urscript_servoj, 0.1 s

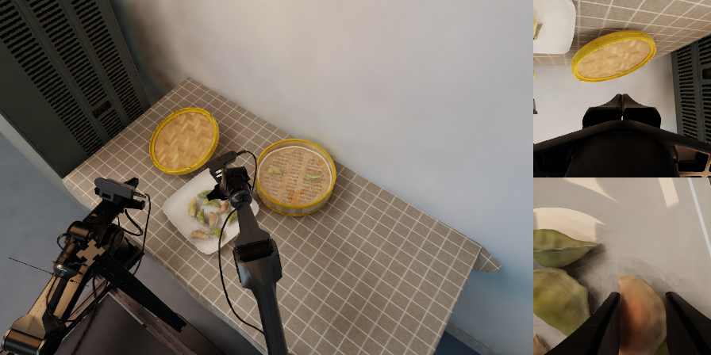R joints 49 145 -123 9 52 -22, 343 168 40, 12 37 -92, 93 -37 -2, 23. L joints 21 -1 2 -4 24 6, 163 352 160, 88 31 -35, -30 95 8, 0. Camera -40 -284 1061, 42 31 -85, 59 -81 0
servoj([0.8574, 2.5332, -2.1502, 0.1651, 0.9101, -0.3817]) # right
rq_move(196) # right
servoj([0.3704, -0.0112, 0.0288, -0.0695, 0.4128, 0.1027]) # left
rq_move(255) # left

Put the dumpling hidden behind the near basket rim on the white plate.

servoj([0.8495, 2.5446, -2.1660, 0.1543, 0.9010, -0.3640]) # right
rq_move(208) # right
